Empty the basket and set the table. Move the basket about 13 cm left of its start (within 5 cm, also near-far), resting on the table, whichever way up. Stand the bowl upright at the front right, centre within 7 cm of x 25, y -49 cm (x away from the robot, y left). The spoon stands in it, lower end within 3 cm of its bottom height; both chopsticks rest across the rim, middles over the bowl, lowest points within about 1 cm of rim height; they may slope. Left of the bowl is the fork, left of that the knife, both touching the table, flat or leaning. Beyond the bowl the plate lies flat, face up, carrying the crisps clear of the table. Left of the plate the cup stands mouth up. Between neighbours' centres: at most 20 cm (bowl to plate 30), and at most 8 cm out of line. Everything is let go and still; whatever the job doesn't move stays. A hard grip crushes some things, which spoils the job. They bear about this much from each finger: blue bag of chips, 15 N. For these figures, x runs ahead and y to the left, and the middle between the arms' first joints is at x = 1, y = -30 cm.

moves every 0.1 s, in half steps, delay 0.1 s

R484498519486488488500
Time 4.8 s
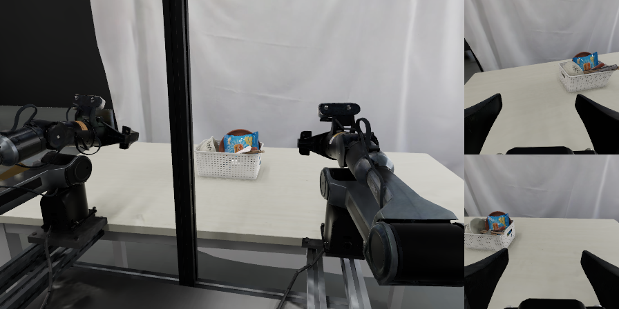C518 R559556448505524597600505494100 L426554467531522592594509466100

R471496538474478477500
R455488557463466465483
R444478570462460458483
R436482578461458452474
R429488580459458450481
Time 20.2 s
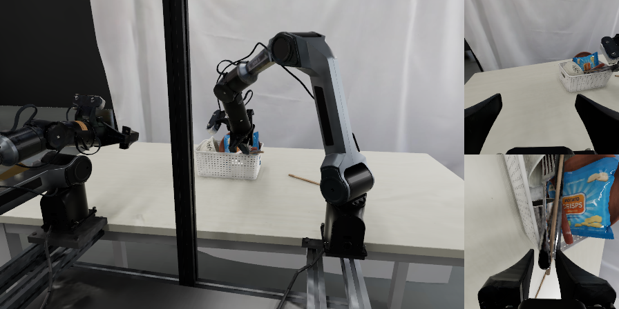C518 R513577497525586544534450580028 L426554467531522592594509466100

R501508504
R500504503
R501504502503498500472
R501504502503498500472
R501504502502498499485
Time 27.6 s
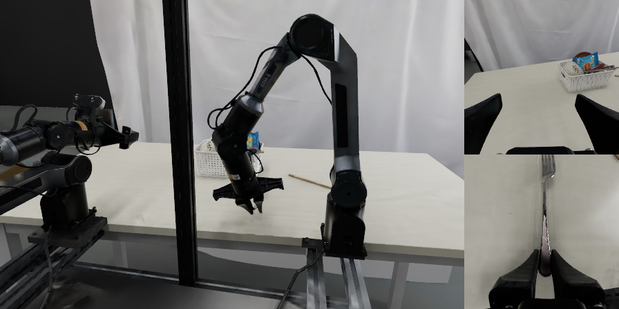C518 R516597436529587539596475485016 L426554467531522592594509466100

hold
hold
hold
hold
R500502500499500498514
R500500500499500498511
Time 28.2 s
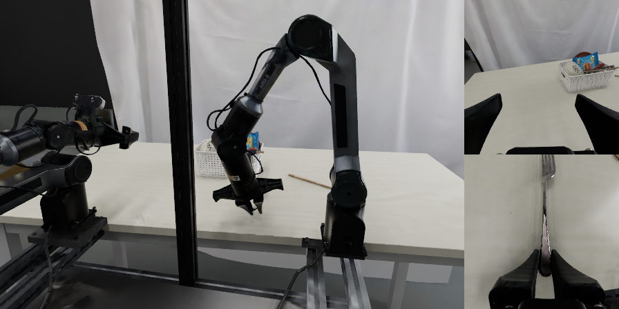C518 R516597436529587540596475485016 L426554467531522592594509466100

R500500500500500500509
hold
hold
hold
R498468501
R497438500498498501500
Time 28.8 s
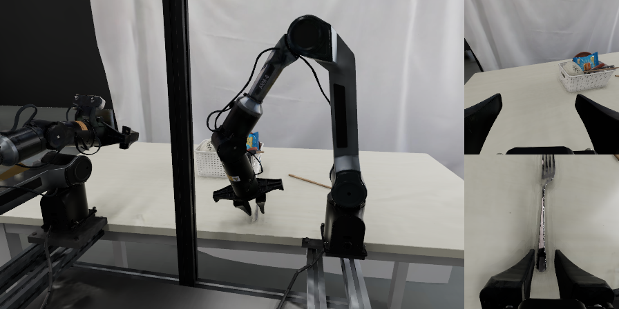C518 R516597436529587540596475485026 L426554467531522592594509466100

R499414530494476495500
R502404560489454491500
R507412596486442488500
R513420614486436488500
R515430624488436487500
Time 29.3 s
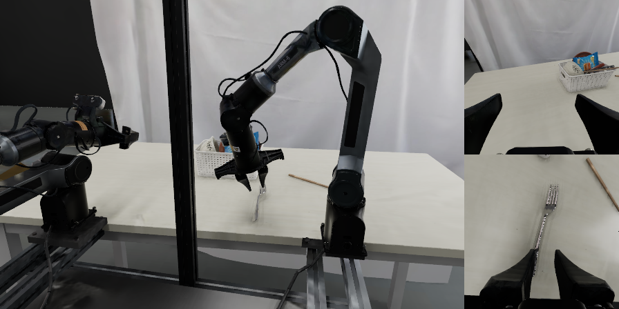C518 R516582446523588540595471510026 L426554467531522592594509466100

R512434627489436491500
R506438629490436493495
R504440630492436496495
R507450630494436495500
R510458628493434493500
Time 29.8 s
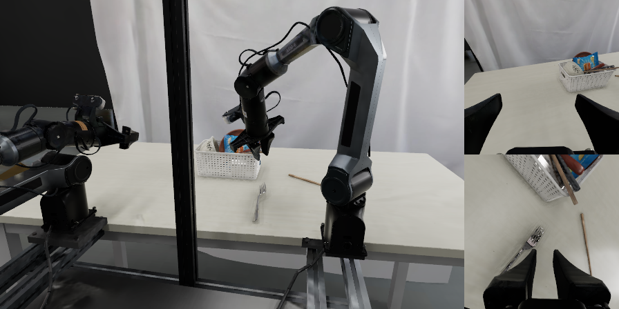C518 R520572468515591539581466547022 L426554467531522592594509466100

R509476622493434493500
R507490616493434493500
R502496578496454498500
R497494544501474502500
R492488520503492505500
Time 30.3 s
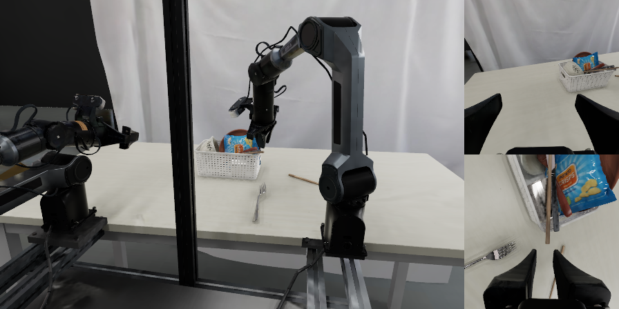C518 R524570490505594534551468580022 L426554467531522592594509466100

R492486516505498507500
R492486516505500507500
R493486515505500507500
R495486513506500505500
R495486513505500504500
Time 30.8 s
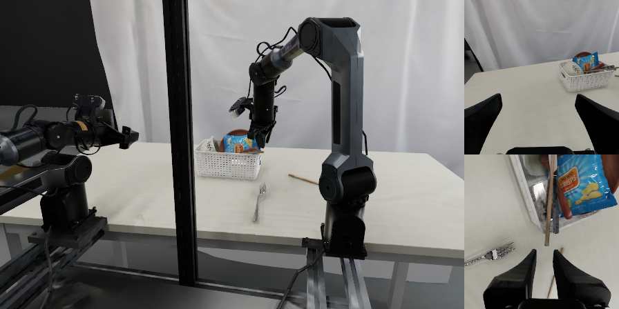C518 R524570491504594534548469582022 L426554467531522592594509466100

R495488513505500504500
R495486513505500507500
R495486513505500507500
R495488513505500504500
R495486513505502504500
R495486513506502505500
R495488513505500507500
R490506524506500505500
R488526538506502505500
